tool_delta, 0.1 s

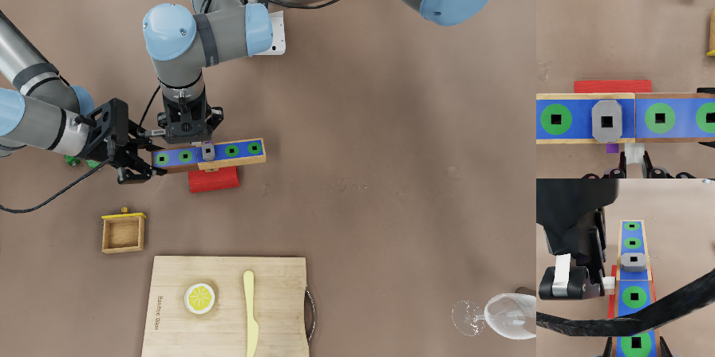R -206 705 340, 64 76 10, 15 0 -99, 49. L -135 703 402, -2 100 -1, -99 -2 -15, 20. Camera 803, 4 92 39, 100 -4 0

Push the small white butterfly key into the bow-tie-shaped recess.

R500500500500500500459 L502500500500500500480
